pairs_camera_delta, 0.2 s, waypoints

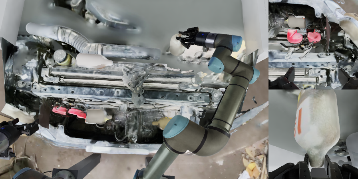R 262 -311 1051, -73 -30 61, -51 84 -19, 33. L -475 138 812, 4 -27 96, -100 -7 2, 88. Camera 1530, 0 -21 -98

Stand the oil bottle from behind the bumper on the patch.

R: position x=+3 y=-2 z=+1 rotation rx=+0.2 ry=-0.2 rz=+0.2 grip=-33
